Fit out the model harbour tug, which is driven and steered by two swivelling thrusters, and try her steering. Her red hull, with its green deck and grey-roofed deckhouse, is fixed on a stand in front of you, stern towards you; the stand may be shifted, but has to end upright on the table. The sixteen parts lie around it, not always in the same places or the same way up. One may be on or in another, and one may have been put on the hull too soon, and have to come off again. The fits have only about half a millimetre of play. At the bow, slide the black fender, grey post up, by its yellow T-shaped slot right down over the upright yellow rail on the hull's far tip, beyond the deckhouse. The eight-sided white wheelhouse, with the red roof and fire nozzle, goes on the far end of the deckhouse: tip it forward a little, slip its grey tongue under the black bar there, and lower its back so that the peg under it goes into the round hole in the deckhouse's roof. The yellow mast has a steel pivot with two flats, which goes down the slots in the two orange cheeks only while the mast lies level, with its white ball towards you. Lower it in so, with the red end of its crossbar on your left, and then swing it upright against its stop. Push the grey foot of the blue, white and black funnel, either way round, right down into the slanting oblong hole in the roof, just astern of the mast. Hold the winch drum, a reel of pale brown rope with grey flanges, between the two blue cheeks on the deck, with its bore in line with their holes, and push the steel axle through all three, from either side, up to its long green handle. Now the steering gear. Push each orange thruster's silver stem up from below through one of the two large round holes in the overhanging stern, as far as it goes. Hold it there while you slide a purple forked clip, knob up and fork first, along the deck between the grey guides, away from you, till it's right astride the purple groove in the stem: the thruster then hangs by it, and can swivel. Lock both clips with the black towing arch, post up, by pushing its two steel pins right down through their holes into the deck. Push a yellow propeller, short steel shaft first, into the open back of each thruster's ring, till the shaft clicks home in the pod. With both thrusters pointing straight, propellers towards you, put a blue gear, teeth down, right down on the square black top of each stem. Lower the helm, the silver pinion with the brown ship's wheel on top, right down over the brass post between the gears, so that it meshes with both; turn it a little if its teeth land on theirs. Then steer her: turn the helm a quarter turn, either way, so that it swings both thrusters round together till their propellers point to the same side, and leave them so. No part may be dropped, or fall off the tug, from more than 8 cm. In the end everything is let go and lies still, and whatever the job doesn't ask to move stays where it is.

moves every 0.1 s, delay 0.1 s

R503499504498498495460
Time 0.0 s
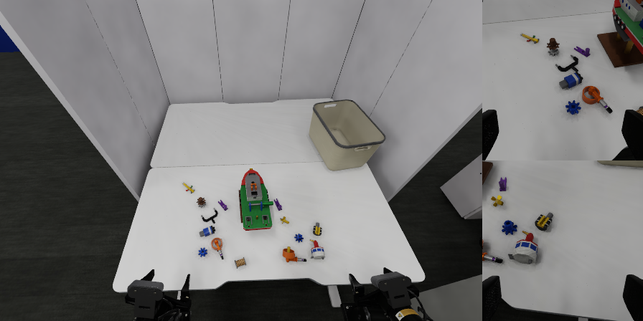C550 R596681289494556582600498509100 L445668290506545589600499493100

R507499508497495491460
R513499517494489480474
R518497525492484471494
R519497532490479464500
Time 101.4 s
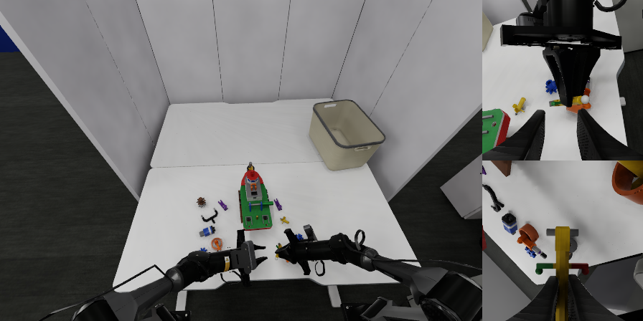C550 R533702311431569519538558428009 L520684311586541530516533407027

R495479502477523508491
R496482502483517507491
R498488501492509504491
R499491502497504503491
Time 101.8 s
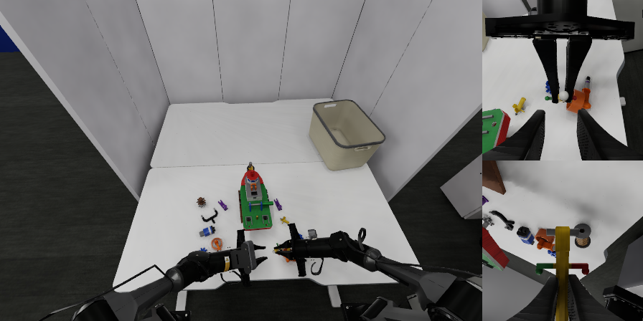C550 R531696311431570518509534407009 L520684311586541530516533407027

R499493501
R499493501
R499493500
R499493500
R499494500
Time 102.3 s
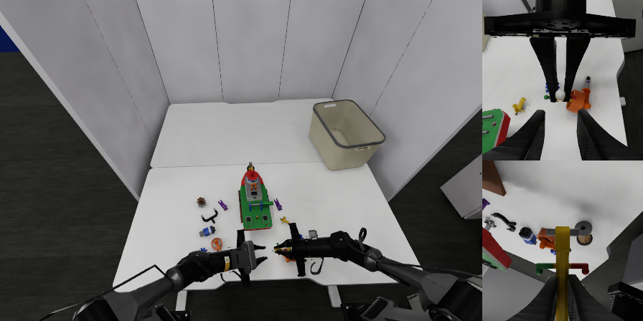C550 R530695311430569518507533406009 L520684311586541530516533407027

R499496501
R499498500
hold
hold
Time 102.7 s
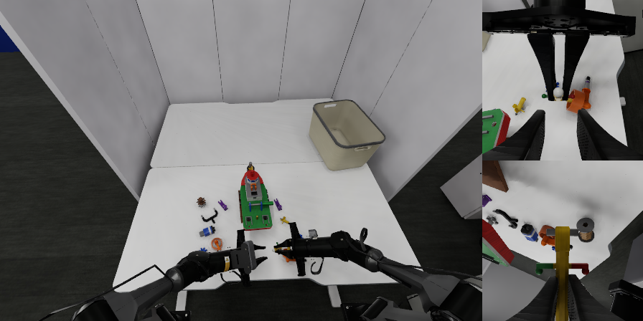C550 R530694311429568519507533406009 L520684311586541530516533407027

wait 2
L504501502
L509502503
L514503505501499500500
L515504506
L514504507501498500500
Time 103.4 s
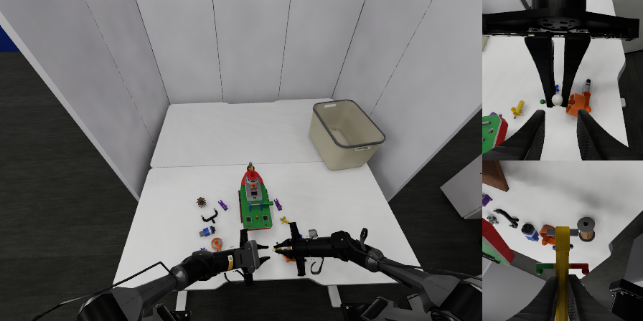C550 R530694311429568519507533406009 L523685312586541530516533407027

L509503505
L507503504
L507503503
L508503503
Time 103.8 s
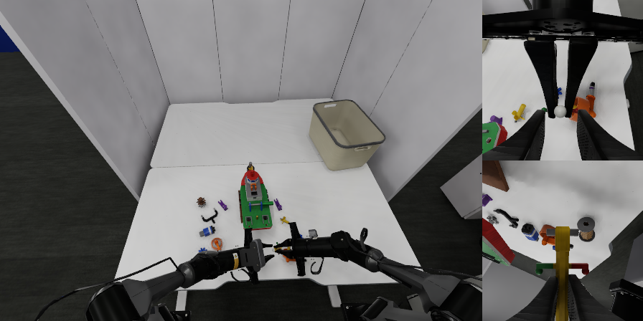C550 R530694311429568519507533406009 L526686314586541531517534408027

L508503503
L506502502
L506502502
L506502502
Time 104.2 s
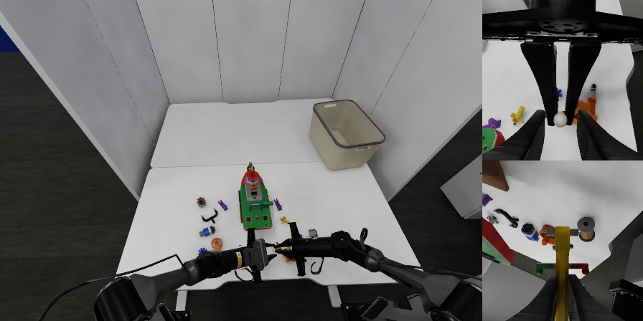C550 R530694311429568519507533406009 L529687315585541531517534408027

L504501502
L502500501
hold
hold
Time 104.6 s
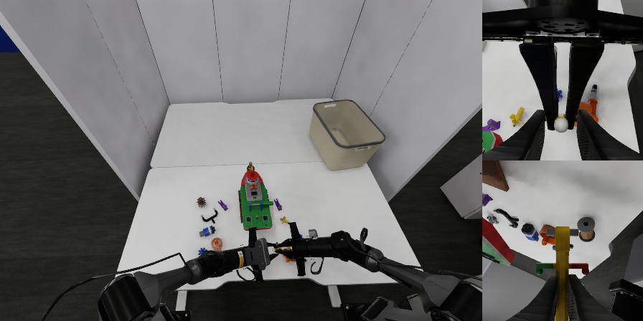C550 R530694311429568519507533406009 L530688315585542531517534408027

L501499500500500499473
L501499500500500499473
L501499499500500499487
L501499499500500500491
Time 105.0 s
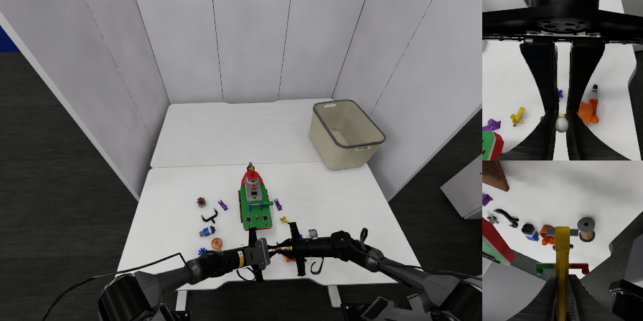C550 R530694312429568519507534406009 L530688315585542532517534408010

L501499499500500500491
L501500499499500500491
hold
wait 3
R500500500500500500516
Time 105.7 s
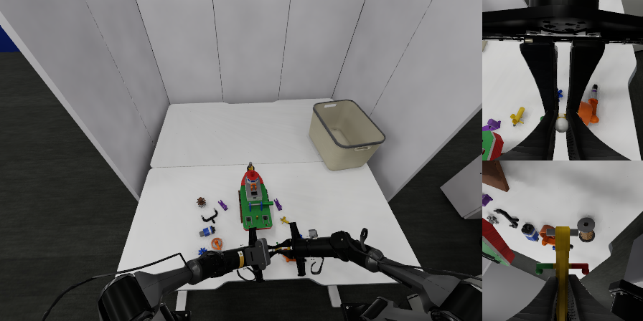C550 R530694311429568519507534406009 L530688315585542532517534408010

R501500501500500500516
R501500501500500500512
hold
R503496499
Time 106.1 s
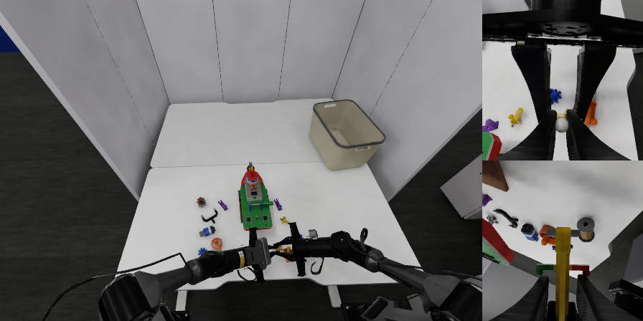C550 R530694311429568519507534406024 L530688315585542531518533407010

R507493499
R514486498501499500500
R520481498503498499500
R518476503510492497500 L500502499505502504491
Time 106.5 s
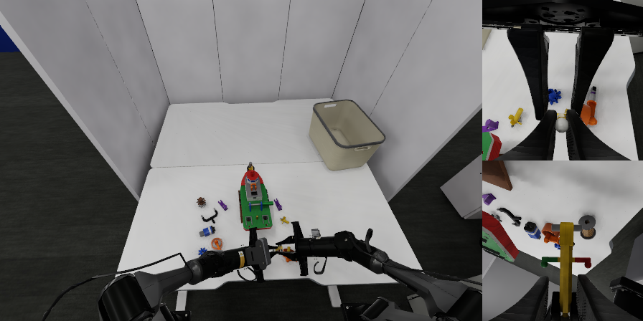C550 R533691311429567520506534406024 L530688315585542531518533407010

R514472509517486495500 L501504498508504509491
R507469517526479493500 L501506498516507519491
R502468522533474491500 L501506499522509526491
R501467525537472490500 L498501501528510531491
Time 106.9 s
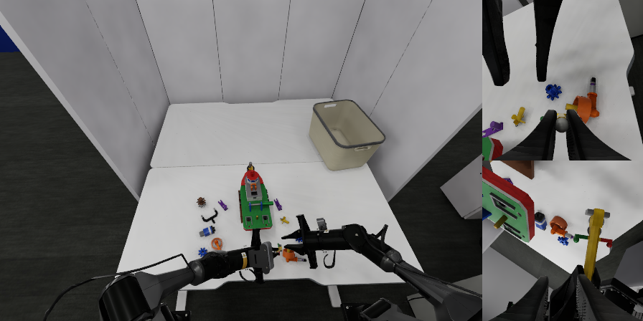C550 R537682315428566522521551417024 L532690314582549531507544411010

R501469526538472488500 L496495504532511533491
R503471525538472487500 L493484509534509533491
R504471525538472486500 L491476512535508533491
R505473526538473484500 L488471522534506532491
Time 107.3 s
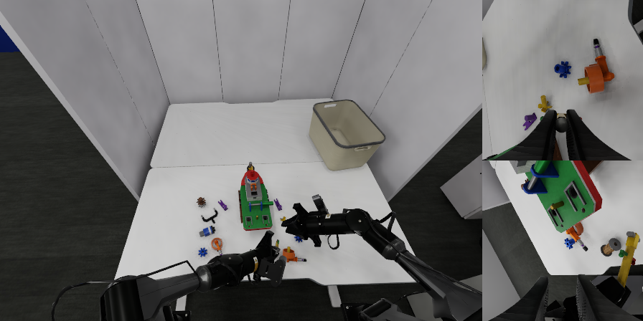C550 R537671323428563527548575454024 L533689313565564541474570433010

R505474527538474483500 L486470532534505532491
R504477530537474483500 L484474548533505535491
R503479533537475482500 L483482558531505539491
R502480534537475481500 L480487564528504542491
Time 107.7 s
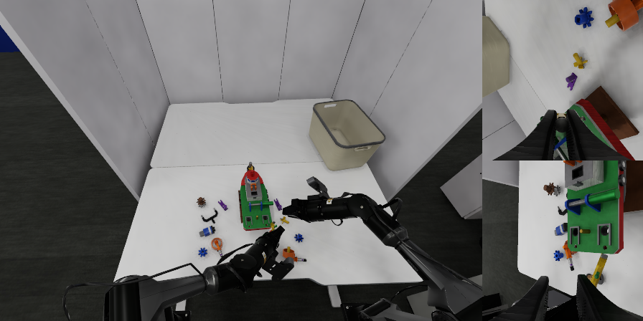C550 R538663331428563531565576497024 L531681320549565558448576460010

R501481535537475481500 L475488567525503544491
R501481535537475480500 L470486566522501546491
R501482535537475480500 L467485564520501547491
R502482534536476479500 L468490555515500542491
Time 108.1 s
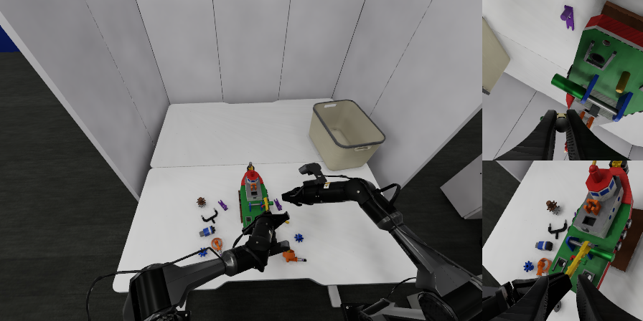C550 R538655343430562537571555544024 L527680340524563574416552484010

R502483534535477479500 L470495546511499537491
R503487527527482483500 L478506529507498525491
R503491521520487487500 L485514517504498515491
R502497513511493492500 L490515508502498507491
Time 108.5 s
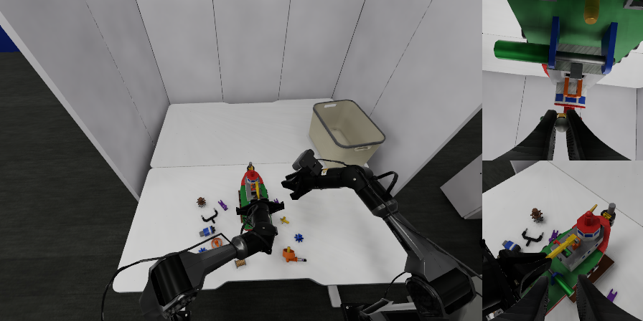C550 R538648353432560542563518576024 L518681356501557582402516490010

R502500508506497495500 L493513503501498504491
R502501506503499497500 L493509501501498502491
R502501504 L493506501
R501501504 L493503501
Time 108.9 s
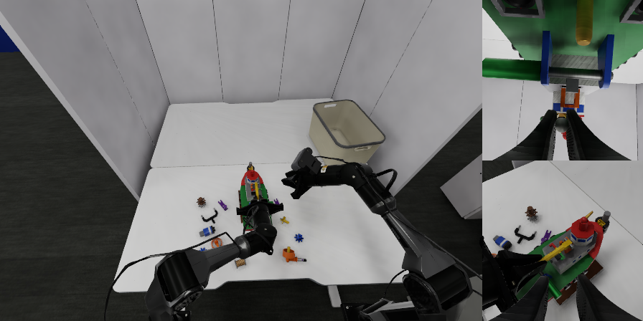C550 R538647356433561543559508580024 L518685357498556583401511490010

R501501504 L494502501
R501501504 L494503500
R501500503 L494502500
L495502500
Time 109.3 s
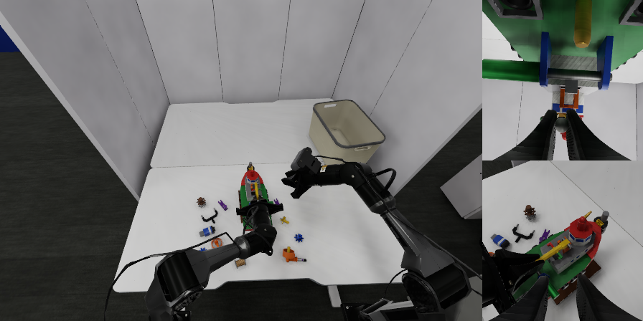C550 R538647356434561543559507581024 L518686357498556583401511490010

L496501501
L496500501
L497500500
hold
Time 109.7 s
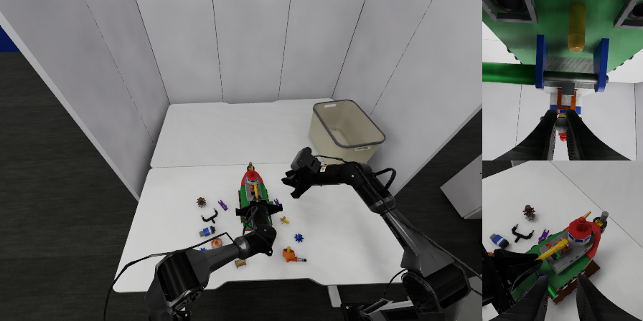C550 R538647356434561543558506581024 L517686357497556583401510490010

hold
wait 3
L499500501
L498500501500499501491
L499501501
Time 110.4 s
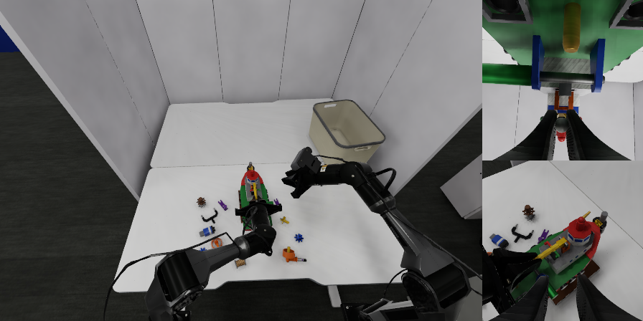C550 R538647357434561543559506581024 L516686358496556583401510489010

hold
L501502500
L501502500
L501503500
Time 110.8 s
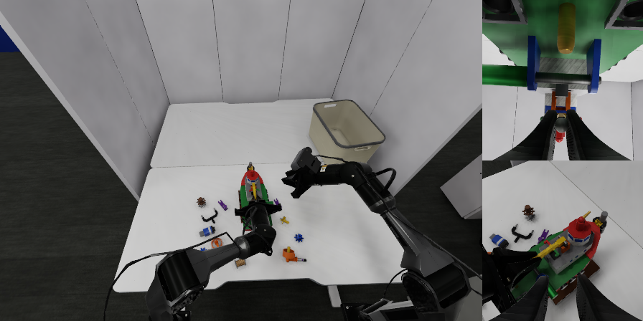C550 R538647357434561543559506581024 L516687358495556583401509488010

L501503500499501501491
L501504500
L501505500
L501507500
L502508500498501502491
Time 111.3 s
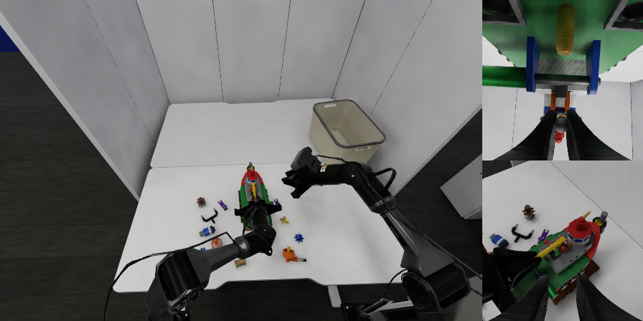C550 R538647357434561543559506581024 L515687358495556583401509488010

L502509500
L503512500498501502491
L503513499498500502491
L503513499498501502491
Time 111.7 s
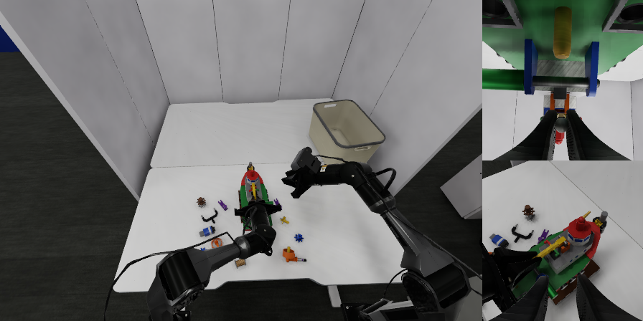C550 R538647357434561543559506581024 L515687358494555583401508488010

L503514499497500502491
L502513499497500501491
L502513498497500501491
L503513498497501501491
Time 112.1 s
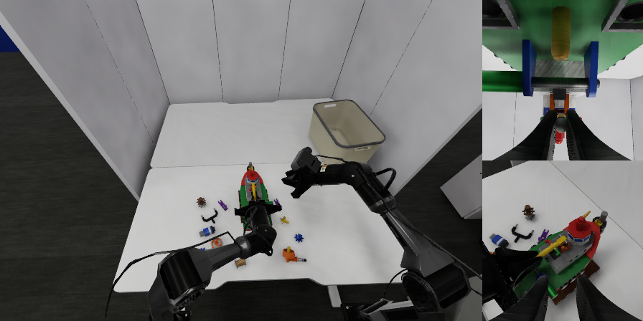C550 R538647357434561543559506581024 L515687359493554584401506488010

L503513498497501501491
L503513498497501501491
L503513498497501501491
L503512498497500500491
L502512498497500500491
L502511498497501500491
